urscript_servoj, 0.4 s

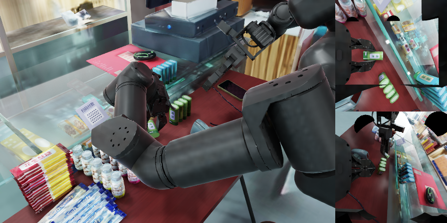R joints -86 -83 98 -120 -122 30 -15, 450 -210 129, 42 52 -74, 26 -86 -45, 0. L joints -60 24 -58 -82 103 70 51, 521 15 36, 32 -19 -93, -51 -86 1, 39. Camera -69 622 694, 53 -63 -57, -76 -65 0
servoj([-1.4992, -1.4507, 1.7088, -2.0930, -2.1326, 0.5224, -0.2565]) # right
rq_move(255) # right
servoj([-1.0455, 0.4195, -1.0085, -1.4235, 1.8024, 1.2134, 0.8940]) # left
rq_move(163) # left

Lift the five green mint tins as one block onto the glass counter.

servoj([-1.1923, 0.5581, -1.1845, -1.5861, 1.3288, 1.3010, 0.1490]) # left
rq_move(189) # left
